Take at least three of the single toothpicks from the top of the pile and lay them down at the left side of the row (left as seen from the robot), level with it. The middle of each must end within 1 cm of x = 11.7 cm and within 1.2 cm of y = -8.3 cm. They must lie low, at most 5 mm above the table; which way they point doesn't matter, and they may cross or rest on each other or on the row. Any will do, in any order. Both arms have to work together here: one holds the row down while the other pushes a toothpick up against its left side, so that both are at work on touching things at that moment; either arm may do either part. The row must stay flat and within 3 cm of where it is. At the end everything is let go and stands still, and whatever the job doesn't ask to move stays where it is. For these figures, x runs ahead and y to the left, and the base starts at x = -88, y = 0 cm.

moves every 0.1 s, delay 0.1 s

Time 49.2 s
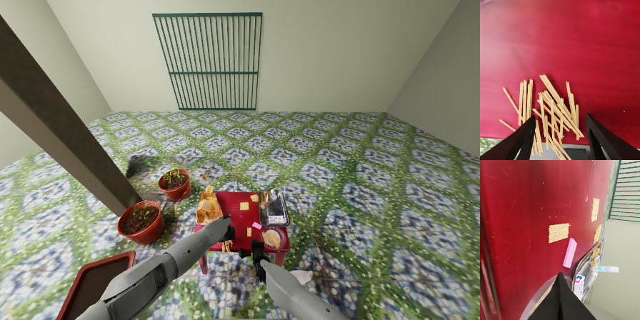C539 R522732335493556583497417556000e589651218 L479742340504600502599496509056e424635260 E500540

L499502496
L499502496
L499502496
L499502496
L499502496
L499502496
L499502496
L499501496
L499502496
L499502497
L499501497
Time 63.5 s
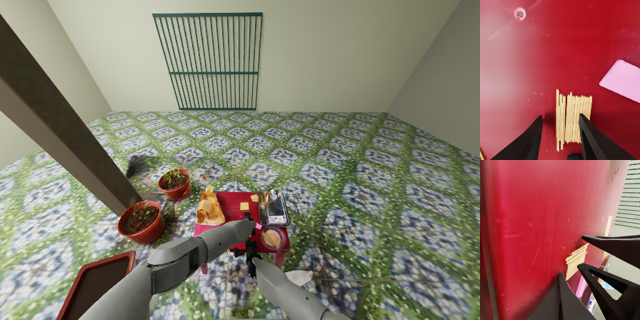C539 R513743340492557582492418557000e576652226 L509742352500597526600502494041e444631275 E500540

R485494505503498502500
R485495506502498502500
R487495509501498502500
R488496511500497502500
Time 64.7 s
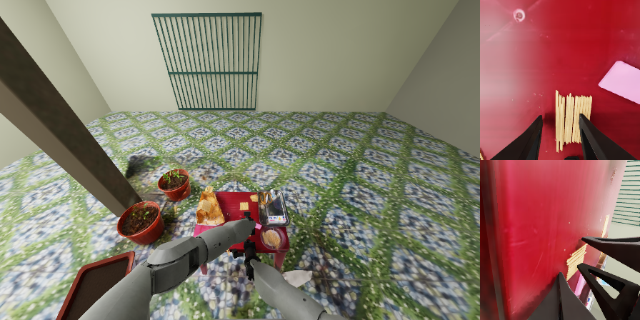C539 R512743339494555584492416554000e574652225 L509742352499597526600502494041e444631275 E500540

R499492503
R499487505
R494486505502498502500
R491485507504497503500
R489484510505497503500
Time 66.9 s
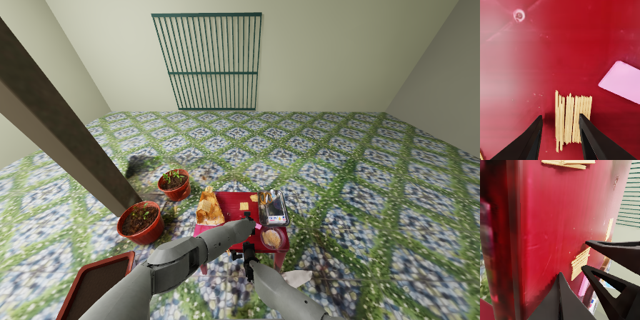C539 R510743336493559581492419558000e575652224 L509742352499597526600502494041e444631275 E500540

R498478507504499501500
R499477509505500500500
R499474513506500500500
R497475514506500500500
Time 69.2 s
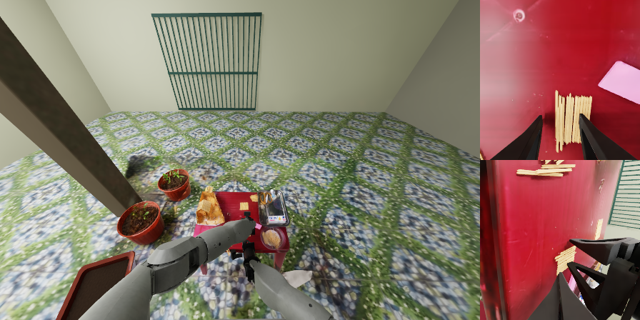C539 R509736336491556582492417556000e578652222 L509742352499597526600502494041e444631275 E500540

R497503505
R498503503
R499504503501500501500
R499504503
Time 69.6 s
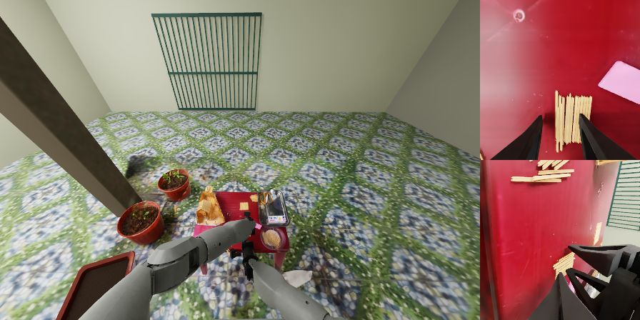C539 R507738338490555583492416554000e576652224 L509742352499597526600502494041e444631275 E500540

R499506502
R499506503
R499505503
R500502502
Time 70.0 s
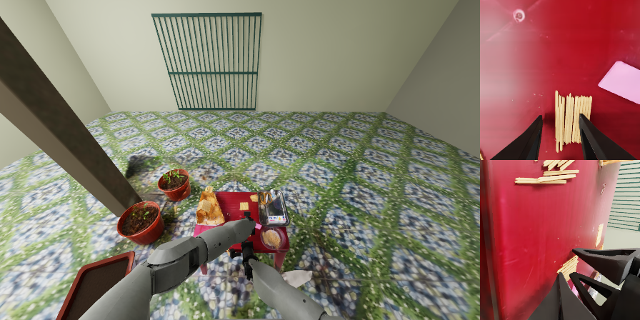C539 R507740339489554583493416554000e574652224 L509742352499597526600502494041e444631275 E500540

hold
hold
hold
R502502499
R502504498
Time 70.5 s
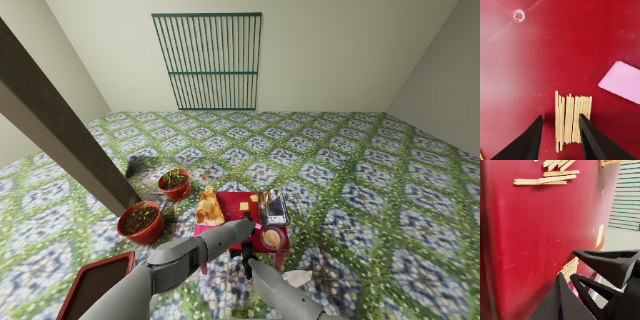C539 R507740339489554583493416554000e573652225 L509742352499597526600502494041e444631275 E500540

R502505499
R501506500
R500503502
R500501504
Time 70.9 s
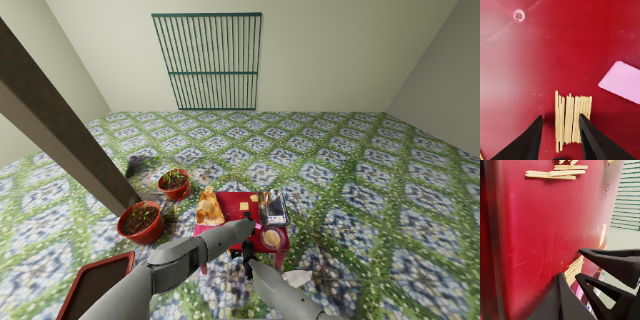C539 R508742339489555583493416554000e572652225 L509742352499597526600502494041e444631275 E500540

R501499506
R502500506
R502499506
R501499506
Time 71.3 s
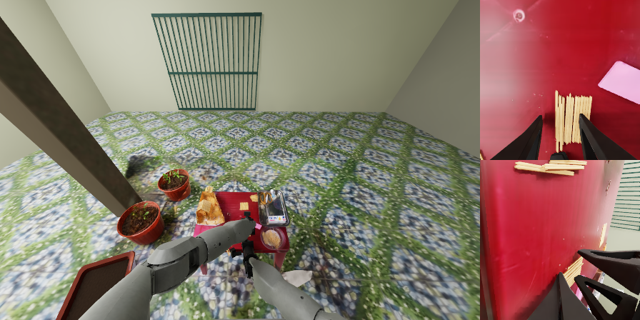C539 R508742341489554583493416554000e572652226 L509742352499597526600502494041e444631275 E500540

R502499506
R503500506
R501500503
hold
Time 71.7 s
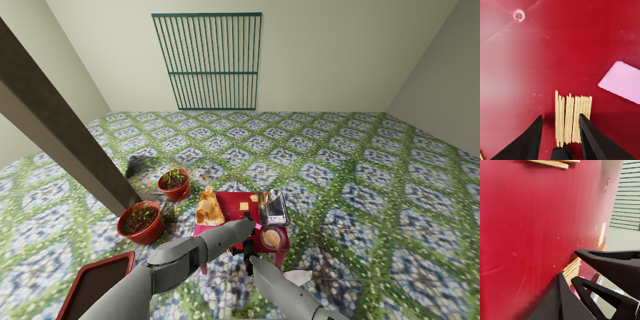C539 R509742343489554583493416554000e571652228 L509742352499597526600502494041e444631275 E500540

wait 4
R498499498
R495499497
R492499499
R490499500
R490499501
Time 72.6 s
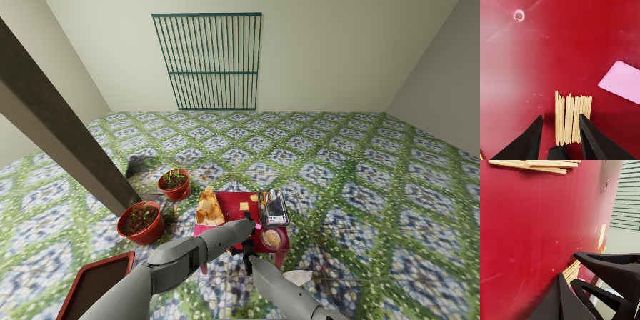C539 R507742343489555583494416554000e570652228 L509742352499597526600502494041e444631275 E500540

R493498504
R498499505
R500499504
R503500502
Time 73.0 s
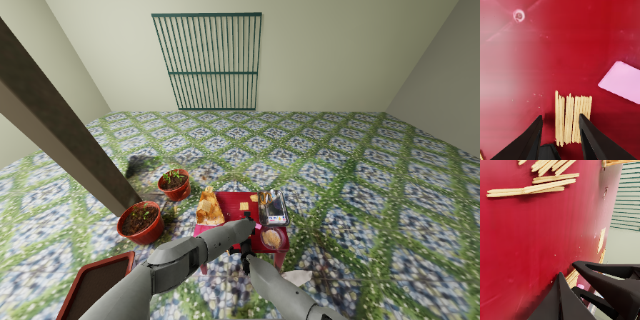C539 R505742344489555583494416554000e568652229 L509742352499597526600502494041e444631275 E500540

R504500501
R506499500
R506499500
R505499500
R507499500
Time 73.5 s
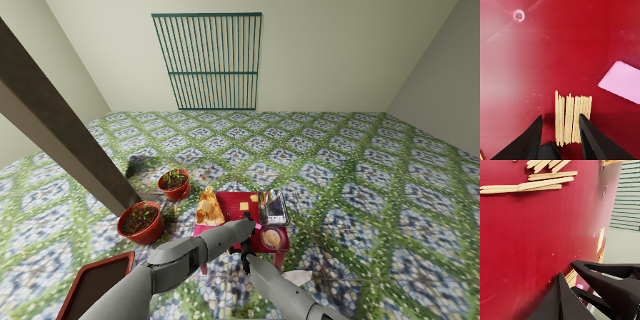C539 R505742344489554583494416554000e568652229 L509742352499597526600502494041e444631275 E500540

R505499500
R503499500
hold
hold
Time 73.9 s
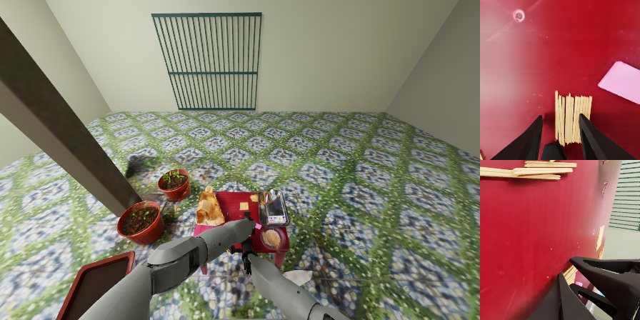C539 R506742345489554583493416554000e569652229 L509742352499597526600502494041e444631275 E500540

R498498498 L500495503
R496496497 L500490505
R497489492 L500480506500500500530
R499482488 L501473505500500500530
R503479484 L499469506501500500517
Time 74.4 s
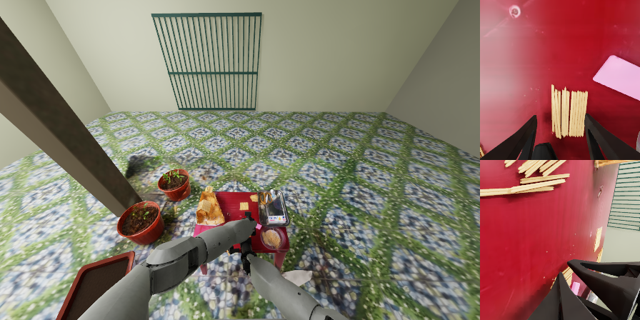C539 R505739343489554583494416554000e571652228 L510740351499597525600502493061e443630275 E500540

R507482481 L496467508
R507487484 L497472507
R506490487 L498477506
R504495493 L498486504
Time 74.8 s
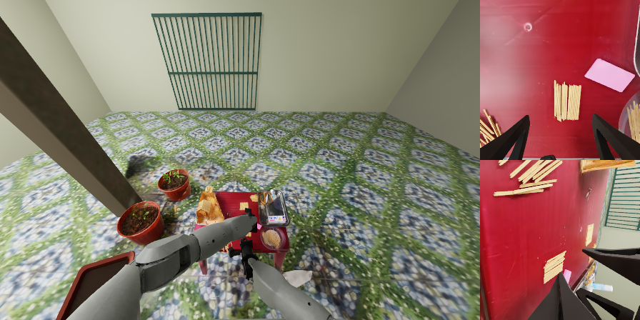C539 R506732338489554583494416554000e578652222 L510731352499597525600503493070e437628276 E500540

R501497497 L499491504
L499494504
L499495504
L499495504
L499495504
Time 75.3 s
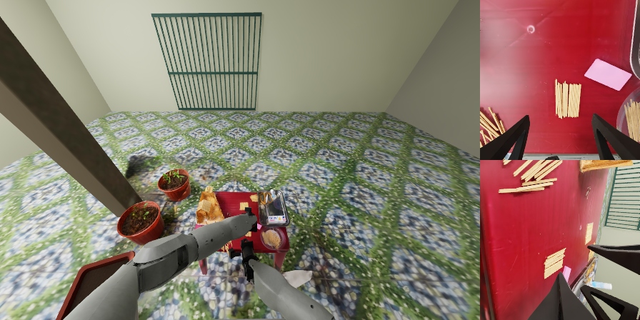C539 R506731336489554583494416554000e579652221 L510729352499597525600503493070e436628276 E500540

L499496503
L500498501
hold
hold
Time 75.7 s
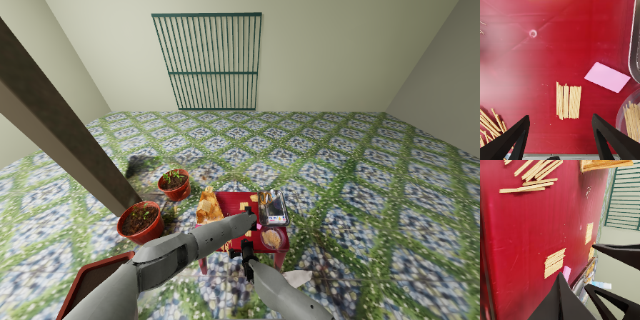C539 R506731336489554583494416554000e579652221 L510728353499597526600503493070e435627276 E500540

hold
hold
hold
hold
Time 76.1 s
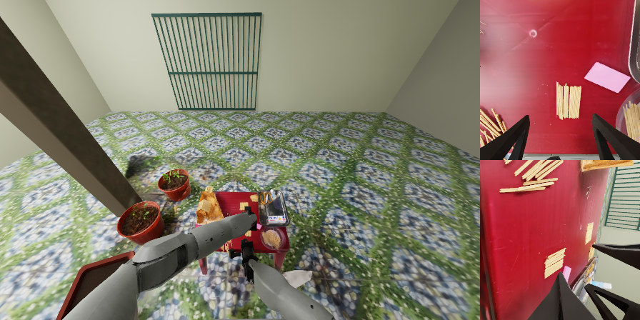C539 R506731336489554583494416554000e579652221 L510728353499597526600503493070e435627276 E500540

hold
hold
hold
hold
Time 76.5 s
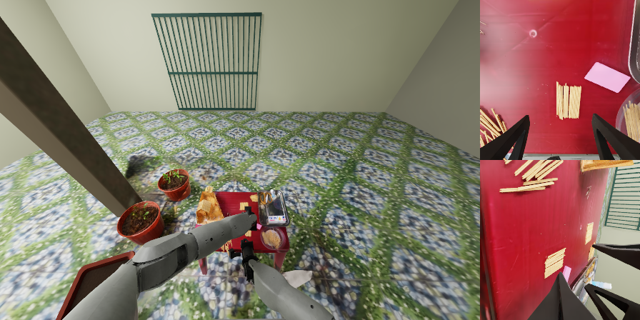C539 R506731336489554583494416554000e579652221 L510728353499597526600503493070e435627276 E500540

hold
hold
hold
hold
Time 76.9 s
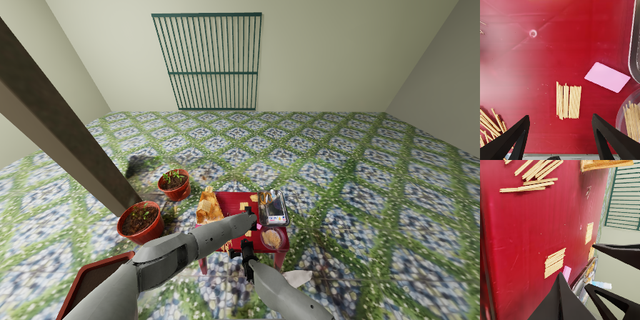C539 R506731336489554583494416554000e579652221 L510728353499597526600503493070e435627276 E500540

done
